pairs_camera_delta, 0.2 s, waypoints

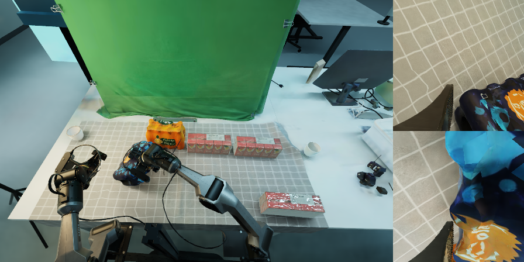R -252 145 836, -43 27 86, -81 -54 -23, 96. L -425 151 735, -23 4 97, 48 -87 15, 98. Camera 890, 3 -62 -78

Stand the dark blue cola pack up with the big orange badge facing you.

R: position x=-15 y=-22 z=-18 rotation rx=+3.1 ry=-5.6 rz=+4.5 grip=-16 | L: position x=+0 y=+0 z=+0 grip=+1
